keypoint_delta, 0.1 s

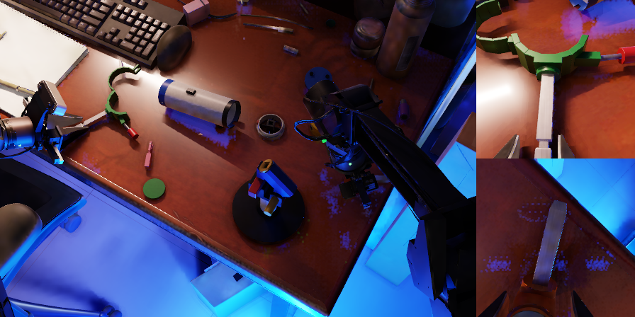R 186 847 420, 26 96 5, 21 0 -98, 44. L -345 866 556, 74 50 45, 52 0 -85, 27. Camera 879, -3 88 48, 100 3 0

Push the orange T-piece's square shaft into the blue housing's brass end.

R501506501497501506500501498 L501495500506495497502494505
